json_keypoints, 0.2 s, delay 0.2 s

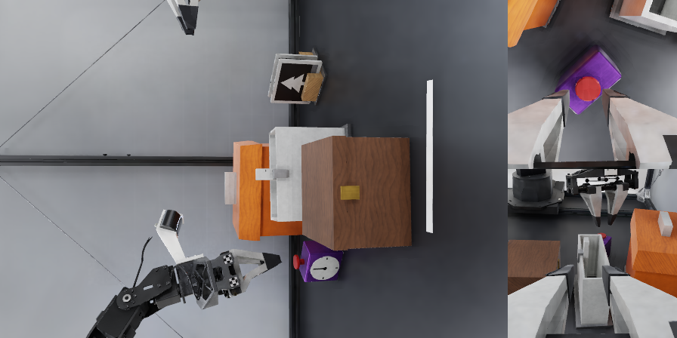R 185 -187 226, 2 100 -7, 100 -2 7, 20. L 224 158 108, 9 -21 -97, -92 -39 0, 24. Camera -297 11 227, 98 1 -17, -17 0 -98
{"right": {"points": [182.7, -306.5, 233.8, 165.2, -186.5, 224.2, 205.2, -187.1, 227.1]}, "left": {"points": [212.9, 183.1, 225.0, 203.5, 149.2, 108.2, 243.9, 166.1, 108.3]}}

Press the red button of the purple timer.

{"right": {"points": [182.4, -306.3, 234.1, 164.7, -186.3, 224.4, 205.1, -186.9, 227.4]}, "left": {"points": [212.7, 182.7, 222.1, 202.4, 149.4, 105.2, 243.2, 165.9, 105.2]}}
